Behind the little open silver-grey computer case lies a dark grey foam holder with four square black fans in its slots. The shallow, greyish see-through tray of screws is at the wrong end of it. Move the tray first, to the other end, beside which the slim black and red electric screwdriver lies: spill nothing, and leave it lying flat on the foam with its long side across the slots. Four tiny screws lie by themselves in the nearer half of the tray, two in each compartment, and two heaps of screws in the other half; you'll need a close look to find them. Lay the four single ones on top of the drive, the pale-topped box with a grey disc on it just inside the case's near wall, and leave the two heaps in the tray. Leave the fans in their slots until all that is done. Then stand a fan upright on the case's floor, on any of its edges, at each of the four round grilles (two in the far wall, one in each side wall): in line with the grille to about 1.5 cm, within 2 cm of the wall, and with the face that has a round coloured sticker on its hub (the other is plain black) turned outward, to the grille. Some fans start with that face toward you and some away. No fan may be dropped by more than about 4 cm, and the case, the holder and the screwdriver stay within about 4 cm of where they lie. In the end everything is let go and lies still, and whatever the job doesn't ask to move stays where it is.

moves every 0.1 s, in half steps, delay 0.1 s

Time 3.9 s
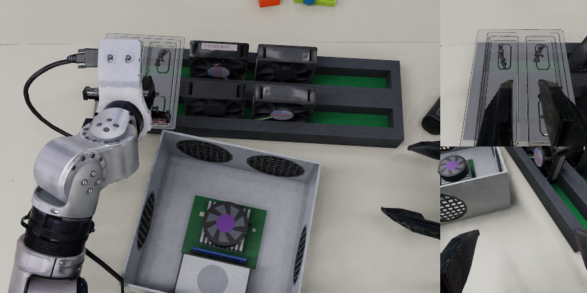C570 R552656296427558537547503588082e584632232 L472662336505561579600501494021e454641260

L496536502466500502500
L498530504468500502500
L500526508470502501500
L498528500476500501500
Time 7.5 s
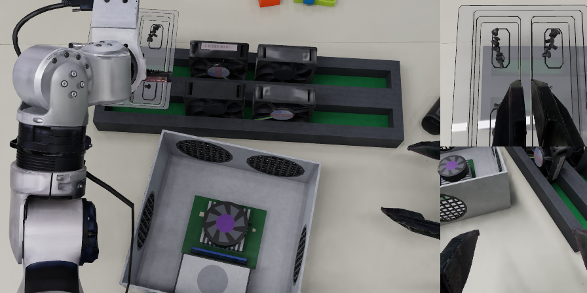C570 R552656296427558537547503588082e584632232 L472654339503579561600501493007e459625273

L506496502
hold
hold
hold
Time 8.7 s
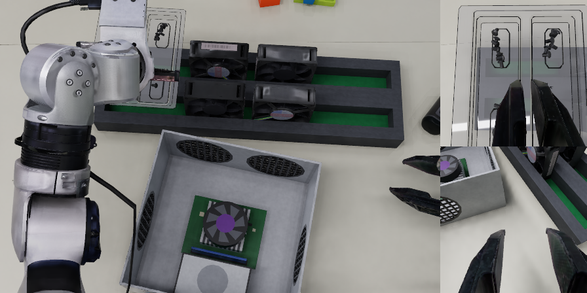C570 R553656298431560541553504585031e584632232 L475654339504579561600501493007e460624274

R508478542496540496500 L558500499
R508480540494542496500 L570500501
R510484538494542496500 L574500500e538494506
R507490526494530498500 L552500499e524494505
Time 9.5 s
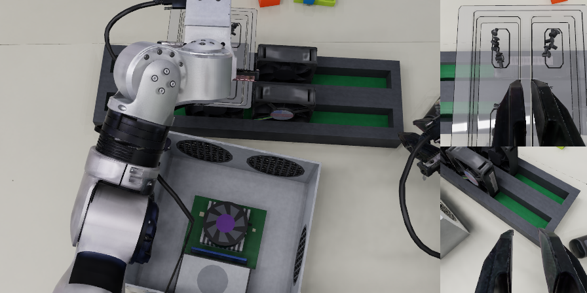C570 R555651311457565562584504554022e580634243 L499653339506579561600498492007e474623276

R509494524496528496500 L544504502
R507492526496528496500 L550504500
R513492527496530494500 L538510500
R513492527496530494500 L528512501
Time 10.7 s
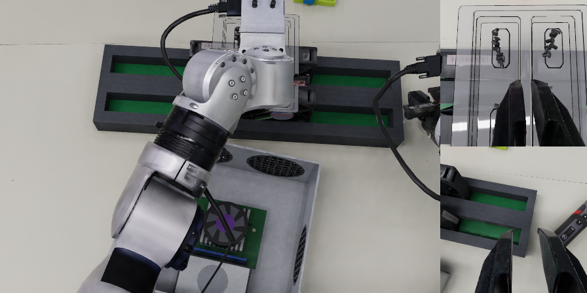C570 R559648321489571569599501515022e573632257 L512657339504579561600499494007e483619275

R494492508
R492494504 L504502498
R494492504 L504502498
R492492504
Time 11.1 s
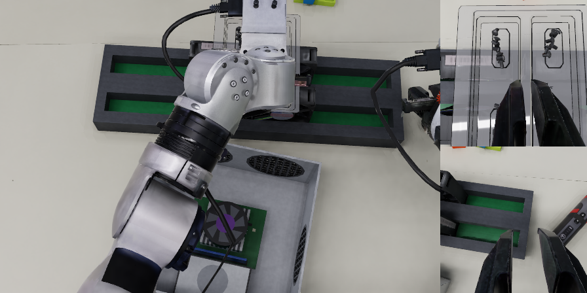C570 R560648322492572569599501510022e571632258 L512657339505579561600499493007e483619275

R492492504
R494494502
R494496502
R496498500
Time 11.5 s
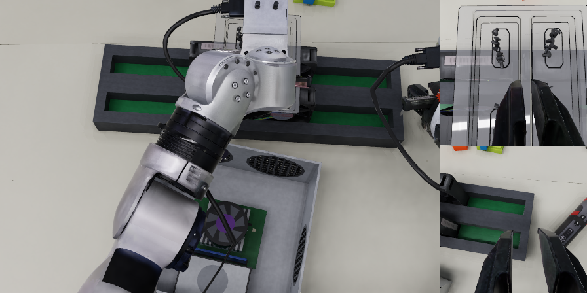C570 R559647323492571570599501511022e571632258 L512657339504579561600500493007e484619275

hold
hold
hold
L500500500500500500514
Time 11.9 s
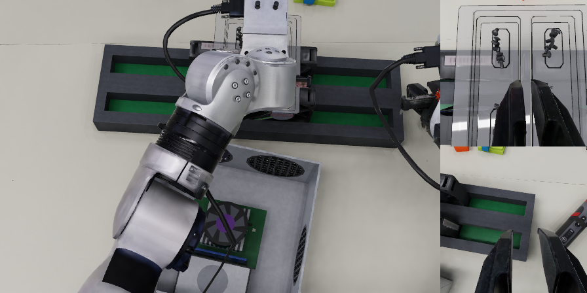C570 R559647323491571570599501511022e571631258 L512657339504579561600500493007e484620275

L500500500500500500511
L500500500500500500507
hold
hold
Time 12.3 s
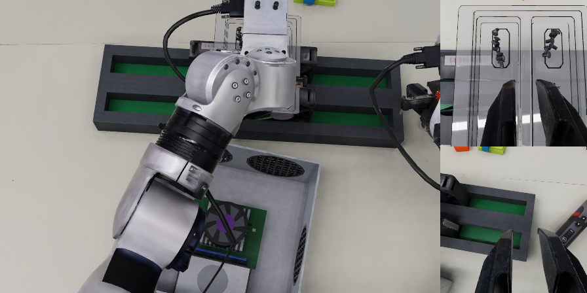C570 R559647323491571570599501511022e571631258 L512657339504579561600500493017e484619275

hold
L500490500
L500480500
L494456498
Re518488491 L486434501
R490500502e514490495 L462448494504506498500
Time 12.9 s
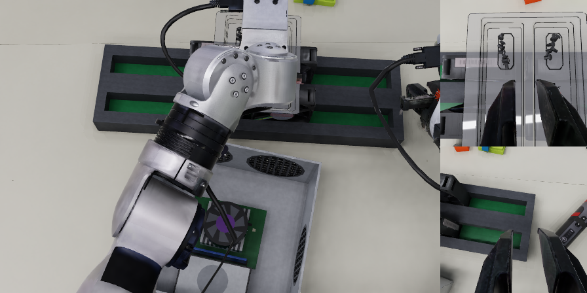C570 R559647323491571570599501511022e571631258 L511652339503579561600502493017e483619276

R476502505500502502500 L441474487504512498500
R470502505 L433484483508514496500
R454494510504506502500 L435480483508516496500
R439490515508508500500e477504517 L433482483508516496500
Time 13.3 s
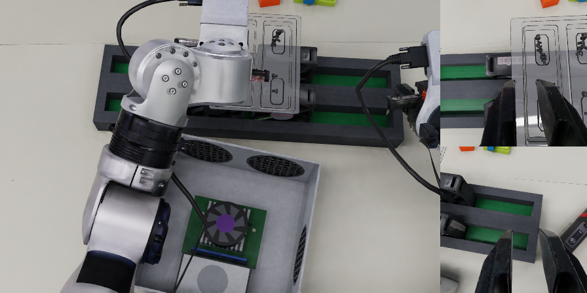C570 R555648323492571570599501511022e570631259 L499649337505578563599502489017e474623275

R427488516508508502500e473502517 L431484483508516496500
R429490515508510500500 L435488483508516496500
R419494516508508502500 L437488483508516494500e419502482
R423494518508510500500 L437490483506516494500e413494476
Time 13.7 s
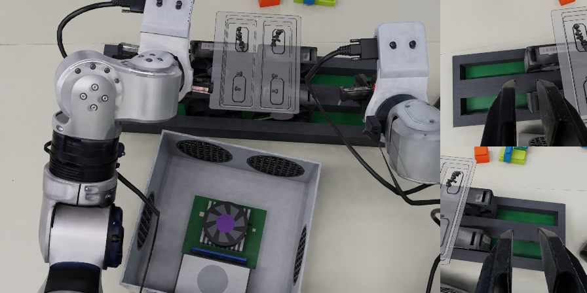C570 R541647326494568573600501507022e564633262 L485647335510574566598503482017e463627273

R453492514508510498500 L463494488504512494500
R455498514506510496500 L473496487504514492500
R447502517506512496500 L453494486504512494500
R433502519508510498500 L429492487506508498500
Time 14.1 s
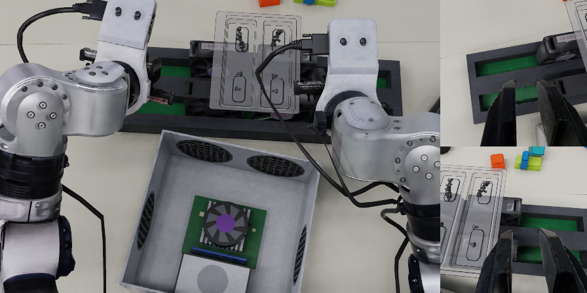C570 R529647328497566575600502503022e556635265 L476646332518572567596501474017e451626269

R457502516508510498500 L451494490504508496500e440476467
R465502514506508496500 L462494494506506496500e446472467
R465502512506508498500 L468494496504506494500
R467502512506506498500 L476496493504506492500
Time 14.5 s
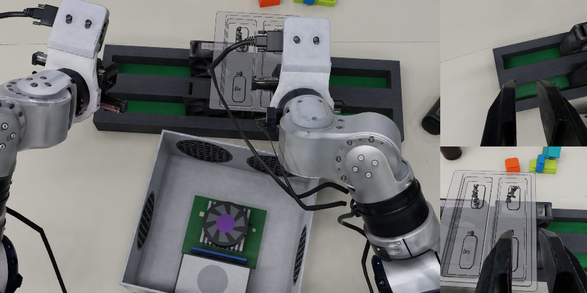C570 R519648330500564577600501499022e548635266 L466645330519571568595503470017e441622263

R473500511506506498500 L474494497504504494500
R479498511506504498500 L472492499504500496500
R480498509506504498500 L474490503504500498500
R484496507506504498500 L476492501
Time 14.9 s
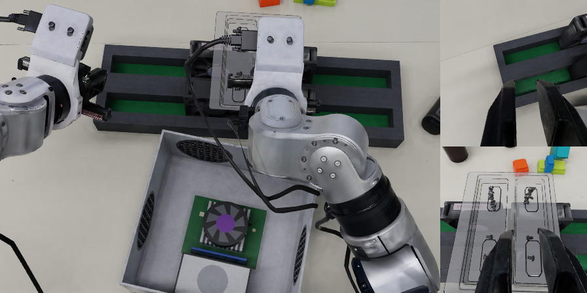C570 R514649331502563578600501496022e543635267 L463645328524570567594501465017e437620260

R484496507504504498500 L474492501504498498500
R482494507 L476492501504498496500e483486483
R484496507 L474490503506498496500e483486483
R490496506 L482492503504498496500
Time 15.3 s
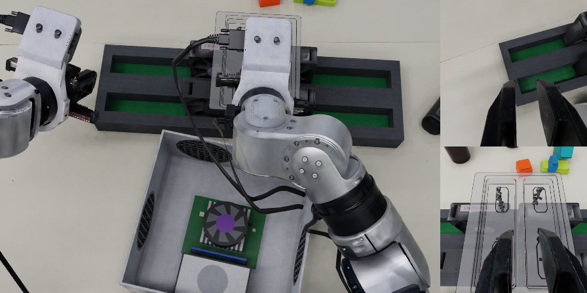C570 R511650331504562578600501495022e541635267 L459645328524570568593502465017e435619258

R494494504 L492492504504498496500
R496492504 L492492504
R498492504 L490490504504496496500
R498490504e492504496 L490490504502496496500
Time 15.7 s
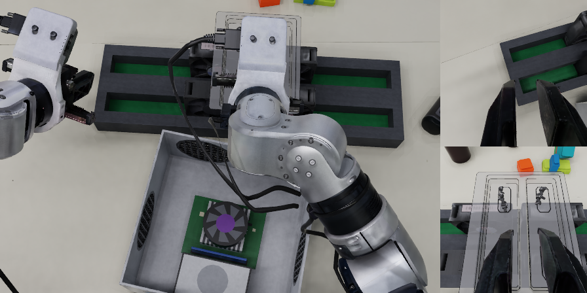C570 R511650332504563578600500494022e540634267 L459646328525569568593501463017e434618257

R496490502 L490490504502496496500
R500494502 L490492504
R502496502 L494494502
L496496500
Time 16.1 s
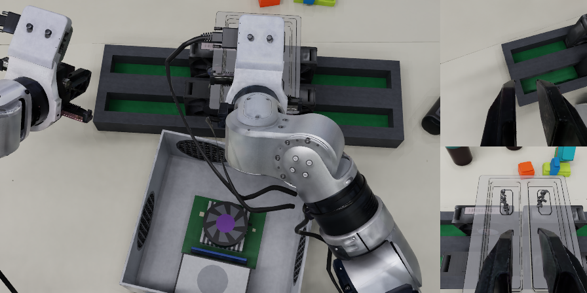C570 R510649332504562579600500494022e539635267 L458645328526568568593500465017e434618257

hold
hold
hold
hold
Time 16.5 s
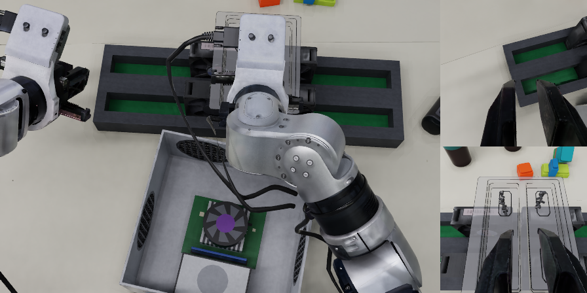C570 R511649332505561579600500494022e539634267 L458644328526568569594500465017e434618257

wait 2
R502514510494500500500
R503524518490502500500
R505530522486502501500
R507528520488504503500
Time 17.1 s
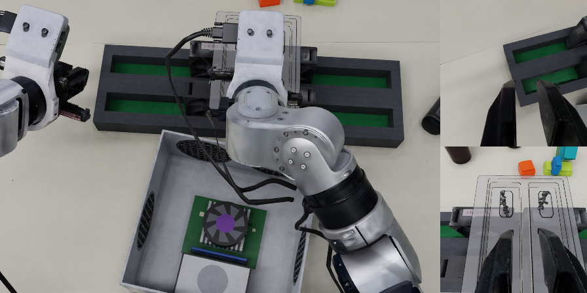C570 R510651334504564577600500495022e539633268 L458644328525568569594500465017e434618257

R505524514488502503500
R506516510492502500500
R504514508
R504516506
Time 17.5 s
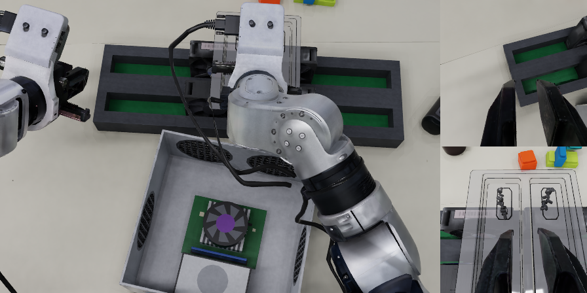C570 R511655336504568573600501494022e538630269 L458644328525568569594500465017e434618257

R504516506
R502516506
R504514504
R504512502
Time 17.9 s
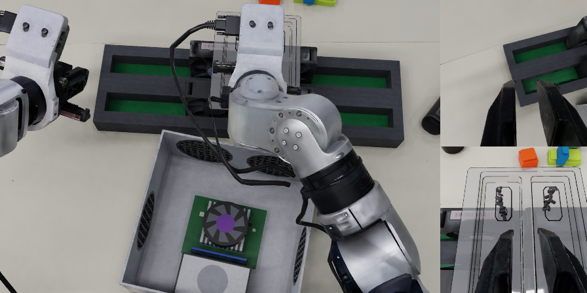C570 R511657337504568573600501494022e538630269 L458644328525568569594500465017e434618257

R502506500
R502506500
R502506498
R502506498
R502504498
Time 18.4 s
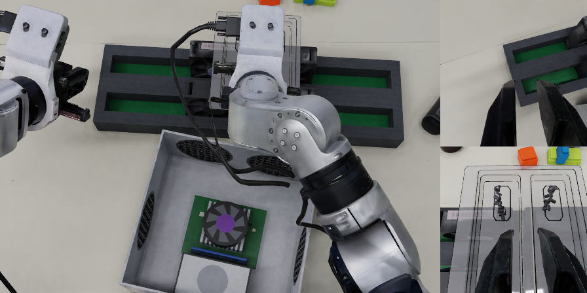C570 R511657337504569573600501494022e538630269 L458644328525568569594500465017e434618257

hold
hold
R500502500500500500479
R500502500500500500479
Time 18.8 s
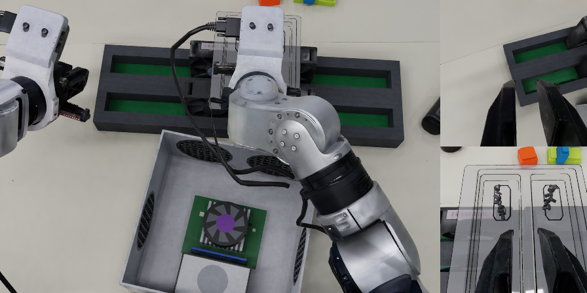C570 R511657337504568573600501494015e538631269 L458644328525568569594500465017e434618257

R502502500500500500493
R502502500500502500494
R502502500500500500494
R502502500500500500494
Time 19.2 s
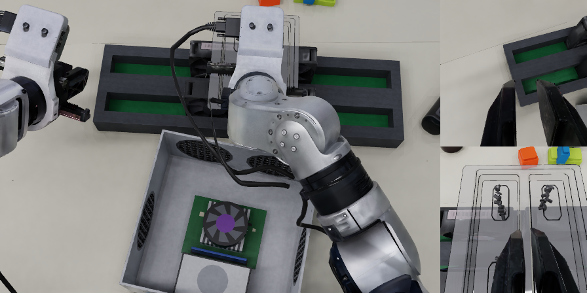C570 R511657337504568573600501494007e538631269 L458644328525568569594500465017e434618257

R500488500
R502476500
R500478500
R496480502
R494482504
R494484504
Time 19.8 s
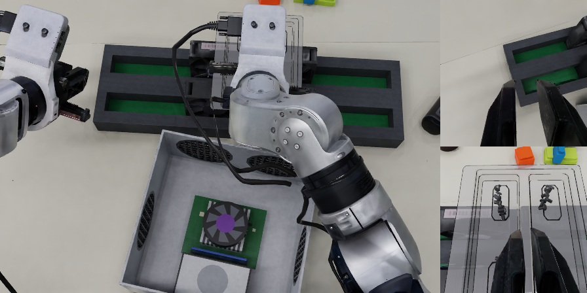C570 R512657337505569572600499493007e538630270 L458644328525568569594500465017e434618257

R494484504
R494484504
R496488502
R498494502
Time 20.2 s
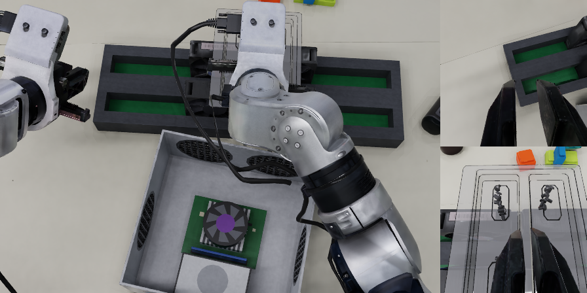C570 R511655337504568573600500494007e538630270 L458644328525568569594500465017e434618257

hold
hold
hold
hold
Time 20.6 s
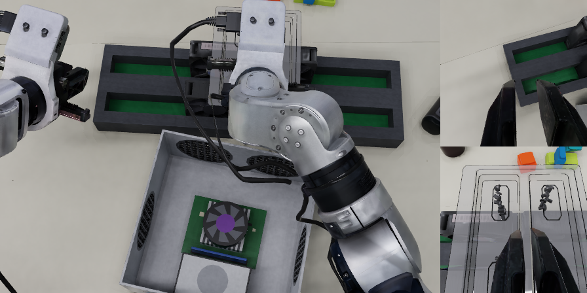C570 R511655337504568573600501494007e538630270 L458644328525568569594500465017e434618257

R506500500
R510500500
R520500497
R528504495
R544506492
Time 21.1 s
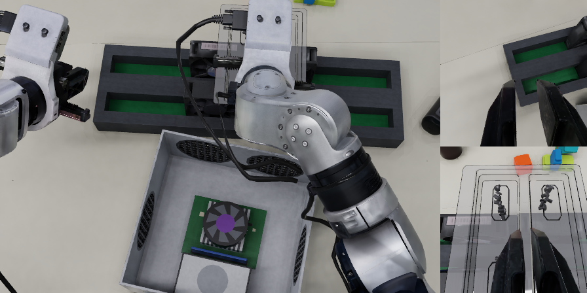C570 R514654337504568573600500493007e540630270 L458644328525568569594500465017e434618257

R550502490
R562502489
R567500487
R546500490
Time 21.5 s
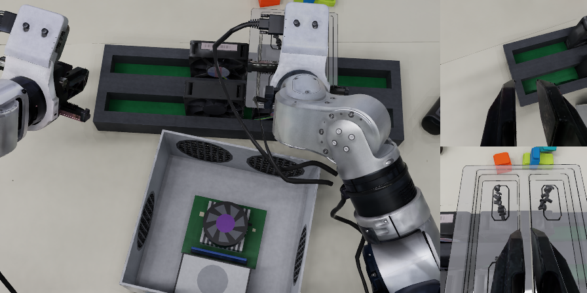C570 R525654336506568573600500492007e547633268 L458644328525568569594500465017e434618257

R544500490
R556504489
R552504491
R550502490
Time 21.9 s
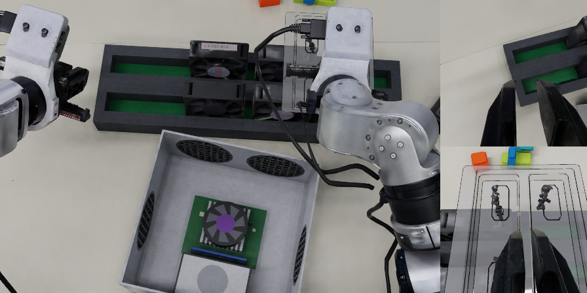C570 R535654335506568573600499493007e555634266 L458644328525568569594500465017e434618257

R560504489
R556504491
R546514492
R548526490
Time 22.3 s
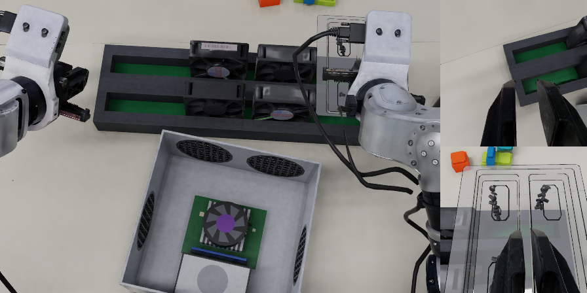C570 R544654334505568573600500494007e561634263 L458644328525568569594500465017e434618257

R542544492
R518548499
R502540502
R502540500
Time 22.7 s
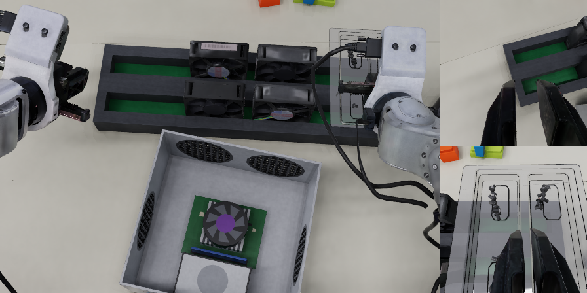C570 R549661333503568573600501495007e565636260 L458644328525568569594500465017e434618257

R504538498
R504536498
R506530498
R504528498
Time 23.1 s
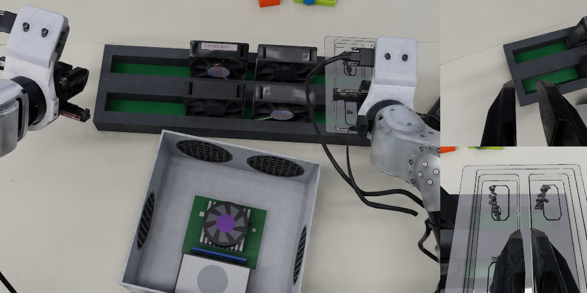C570 R549666333503568573600501495007e564637259 L458644328525568569594500465017e434618257

R506526496
R504526496
R506526498
R506522498
